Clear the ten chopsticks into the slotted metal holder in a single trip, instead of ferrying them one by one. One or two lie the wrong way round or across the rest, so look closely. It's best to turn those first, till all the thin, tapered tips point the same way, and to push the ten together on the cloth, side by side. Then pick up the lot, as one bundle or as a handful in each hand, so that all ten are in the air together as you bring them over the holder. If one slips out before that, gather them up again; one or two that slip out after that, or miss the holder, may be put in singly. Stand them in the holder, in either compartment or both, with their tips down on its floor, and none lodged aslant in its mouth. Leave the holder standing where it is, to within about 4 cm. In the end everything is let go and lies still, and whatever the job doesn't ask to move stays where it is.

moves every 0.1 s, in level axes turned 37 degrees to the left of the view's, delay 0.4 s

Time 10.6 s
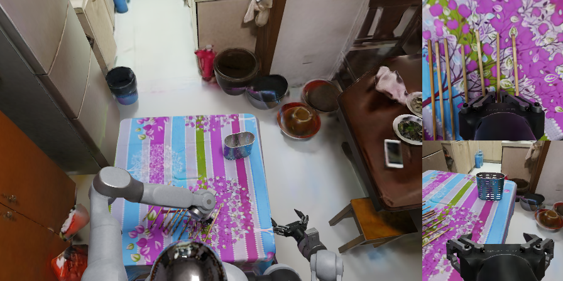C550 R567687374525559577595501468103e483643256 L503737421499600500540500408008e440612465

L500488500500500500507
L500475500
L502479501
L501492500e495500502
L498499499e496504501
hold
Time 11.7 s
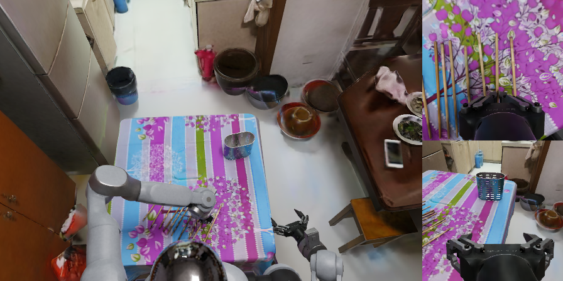C550 R567687374525559577595501468103e483643256 L503731421499600500540500408006e439608467

L498499502500508500500
L495499503500515500500
L490498507500528500500
L487498509500540500500
L485498509500546500500e544424483
L485496512502551501500e540435479
L487499510502552502500
L492501504501550501500
L498501500500550500500
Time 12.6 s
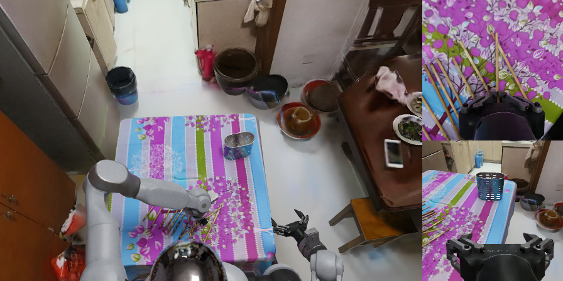C550 R567687374525559577595501468103e483643256 L500731423501600499492499400006e443599466

L499501499501550501500
L502501499501550501500e504503498
L504502496500549501500e498510504
L507503494499549501500
L508503494500549501500
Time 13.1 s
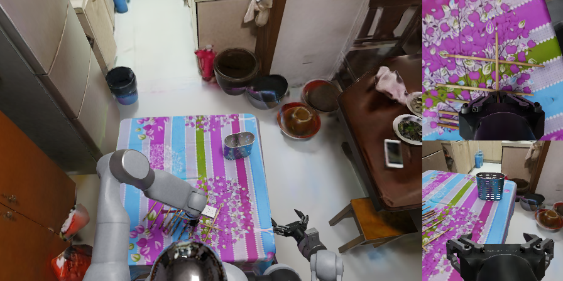C550 R567687374525559577595501468103e483643256 L497730425501600500413501451006e458579456

L508503496501549500500e499512503
L507503493499549500500e497512504
L506504495499547501500
L506505497501545501500
L504509498501525500500e495518506
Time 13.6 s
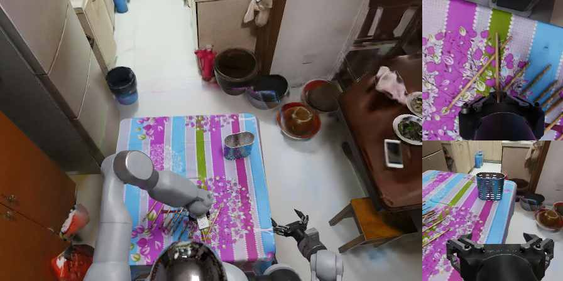C550 R567687374525559577595501468103e483643256 L500731424501600501410500543006e460581455

L501512498499504500500e489525510
L500510501
L501506501
L501502501e491513506
Le491512506
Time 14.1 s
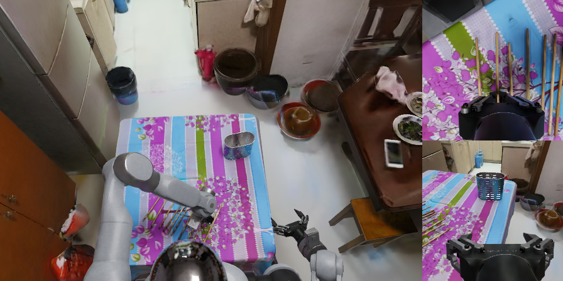C550 R567687374525559577595501468103e483643256 L503734422501600500457500590006e459588457

hold
hold
L500501502
hold
hold
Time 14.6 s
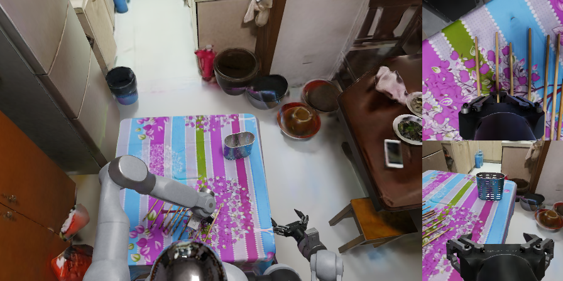C550 R567687374525559577595501468103e483643256 L503736422500600499456501590006e455594460

hold
hold
L500499500500500500514
L500498500500500500513
L501489500500500500510e484509510
L500480500e477509513
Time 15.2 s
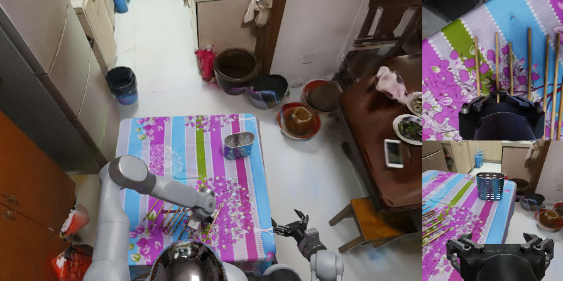C550 R567687374525559577595501468103e483643256 L503737422500600499456501590006e455594460

L502484492495488501509
L504490486491476503509
L507498489489469503516e476531509
L508502492489467503512e470539509
L505505489488466504517
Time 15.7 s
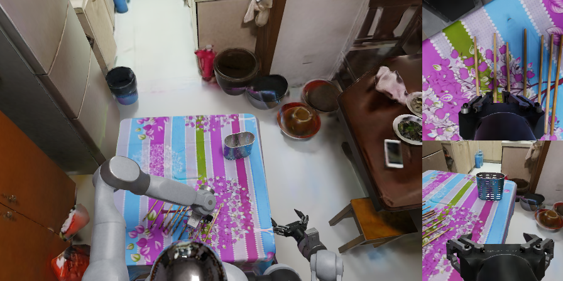C550 R567687374525559577595501468103e483643256 L503732422500600499453501588020e449597463

L508504488488466504512
L508504490488466504518
L507505491488466504512e471533501
L507504490488466504518e468535499
L505504488488466504512
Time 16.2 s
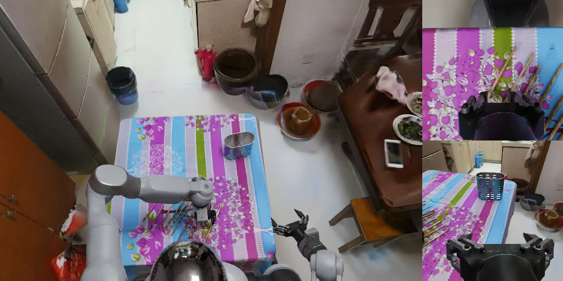C550 R567687374525559577595501468103e483643256 L505731415499597477413510547042e438610467

L508503489489468503517
L506503488489470503511
L504502490492479502510
L502501494495487502505
L503499497497494501500e492510496
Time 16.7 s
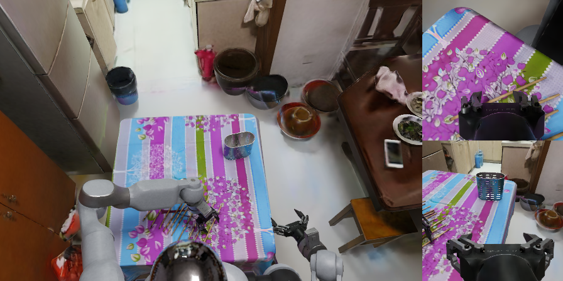C550 R567687374525559577595501468103e483643256 L509734409512591460401507484067e425624467

Le494506498
hold
hold
hold
L500502501
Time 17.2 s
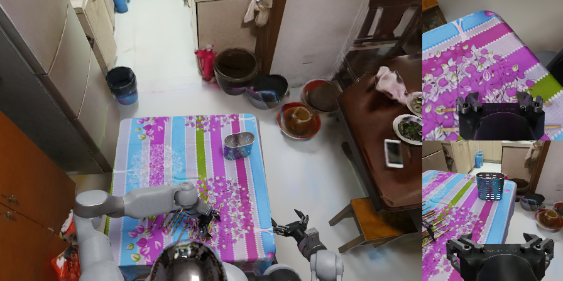C550 R567687374525559577595501468103e483643256 L510734406521587455410500457079e417632465

L499505501
L498509503
L498512505
L494509512
L491503518
L485501530
L482501539
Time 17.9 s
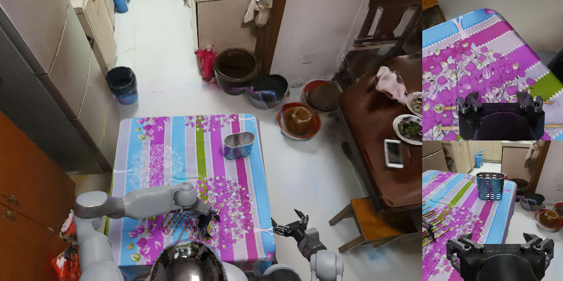C550 R567687374525559577595501468103e483643256 L510737406521587455410500457079e416633464

L481502541
L482501540e479496502
L482501539e479498501
L482501539
L482502538
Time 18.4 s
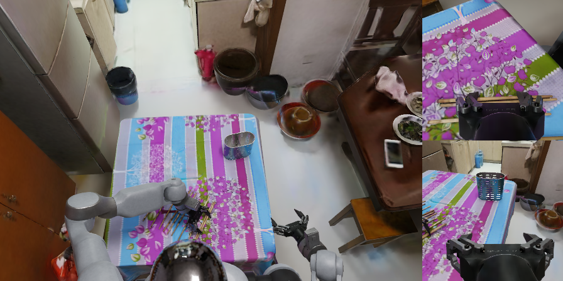C550 R567687374525559577595501468103e483643256 L503738419521586454410500457079e410630466

L482501540
L481501542
L481501542
L481501542e488499499
L481501541e490501498
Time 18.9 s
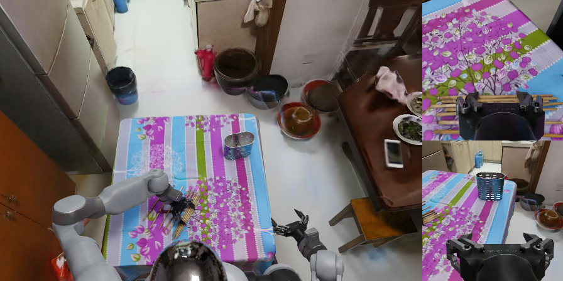C550 R567687374525559577595501468103e483643256 L494738437521586454409500458079e401628467

L484502534
L487502528
L492501519
L494501514
L496501507
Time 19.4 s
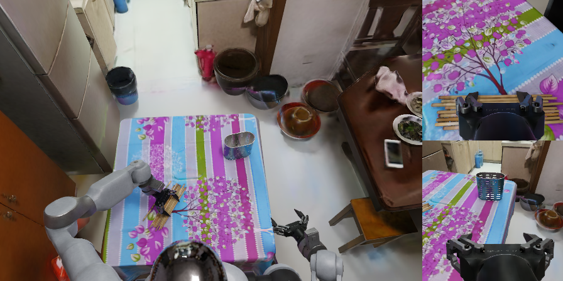C550 R567687374525559577595501468103e483643256 L485738457521587455409500458079e396626467

L497501505
L497501503
L498501503
L498501503
L498501502
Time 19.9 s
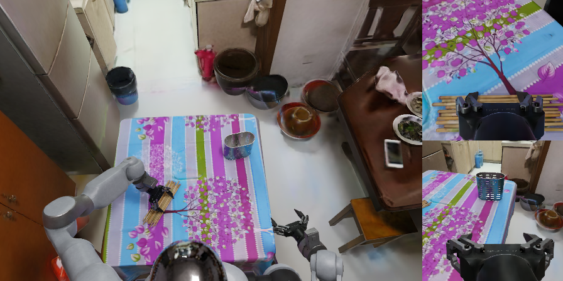C550 R567687374525559577595501468103e483643256 L482738463522586454410500457079e396626467

L498501502
L498501501
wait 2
L499495499
L500490498
L503484499501493501500
L507479500501487503500
L507485502503477507500
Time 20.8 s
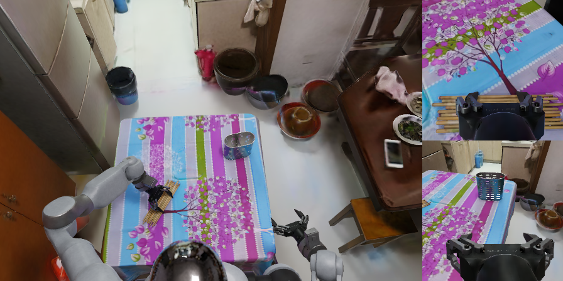C550 R567687374525559577595501468103e483643256 L482738464521587455410500457079e395626467

L508492503504468510500
L505496501504466511500
L505498503504466511500e492512493
L506499503504466511500e514474511
L506500504503465511500
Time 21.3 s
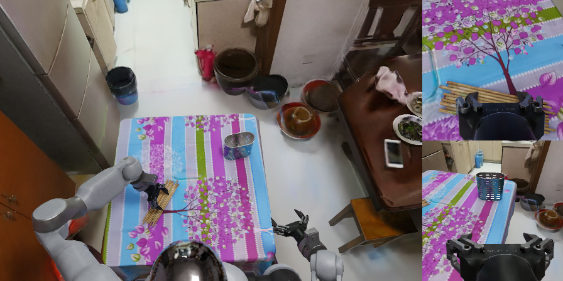C550 R567687374525559577595501468103e483643256 L481733467523591466427493432079e390622467

L499501514506462515500e569410526
L490503522508455520500e577418516
L483504528509451523500e579429507
L480503531510448524500e574445501
L479502531510455522500e562459497
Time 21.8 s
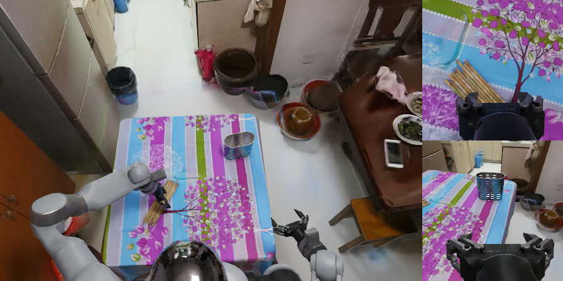C550 R567687374525559577595501468103e483643256 L486733467522596482476487404079e394613470

L480500527509463519500e551470495
L486498518506478513500e533481495
L495498509503492505500e515491497
L500499503
L502499499
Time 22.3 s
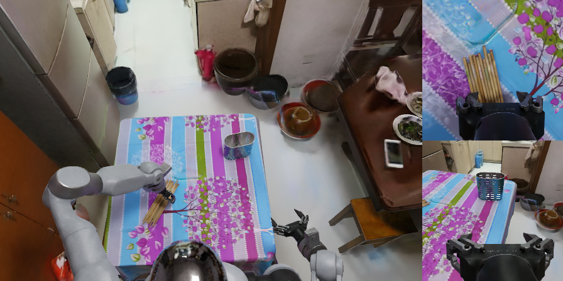C550 R567687374525559577595501468103e483643256 L485735472507600496532494405079e416595473

L504498498
L504499497
L504499497
L503499497
L503499498
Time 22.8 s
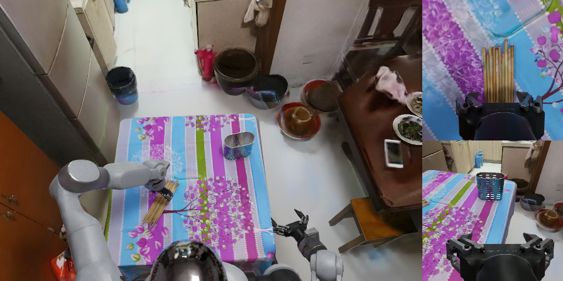C550 R567687374525559577595501468103e483643256 L482735476499600500544501410079e423591472

L502499499
hold
hold
hold
hold
L502505500
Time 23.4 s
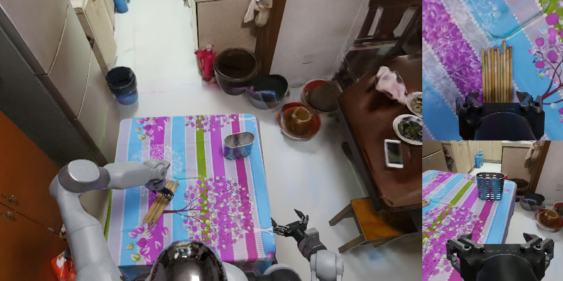C550 R567687374525559577595501468103e483643256 L483734475499600500544500410079e424590472

L504509500
L502511501e519498496
L500510502e521493495
L497505505501501501495
L497501504501500501495
L499499503501500500491e513489496
L499499502501500500491e516487494
L497499502501501501491
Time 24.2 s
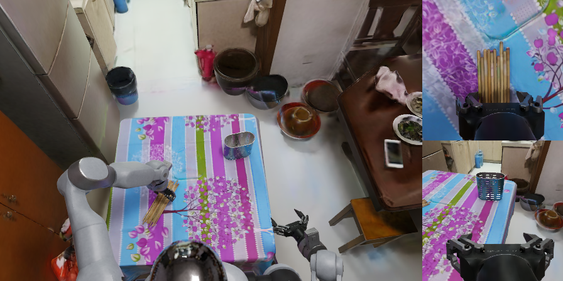C550 R567687374525559577595501468103e483643256 L484738475500600499544500410079e430590471

L496500501500500501491
L498501500500500500491
L498501501500500500491
L498501501500500500491
L498501501500500501495
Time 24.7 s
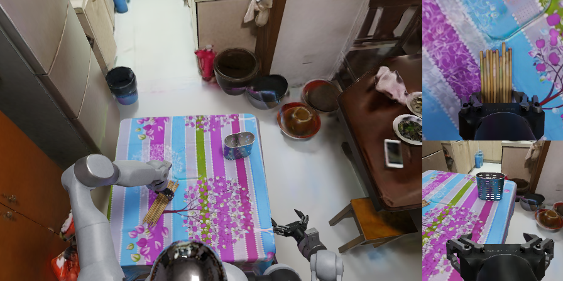C550 R567687374525559577595501468103e483643256 L484738475500600500544500410066e434587469

L498501501500500501495
L498496501500500500495
L498491500500500500506
L499482501
L500477501e504475495
